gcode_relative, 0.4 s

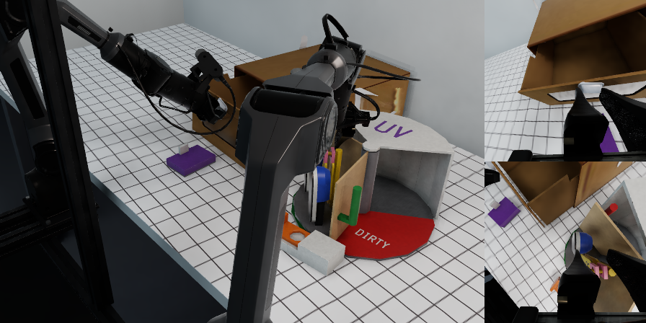R 410 -12 153, 26 34 -90, 77 -63 -2, 47. L 361 275 123, 77 17 -62, -4 -95 -31, 32. Camera -207 -587 626, 51 68 -53, 80 -60 0

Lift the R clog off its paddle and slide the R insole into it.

T1 G91 G1 X0.5 Y-0.3 Z-0.2 A-0.4 B-0.1 C-0.1 S47.8
T2 G91 G1 X-15.1 Y0.3 Z0.3 A0.0 B0.0 C0.0 S0.0
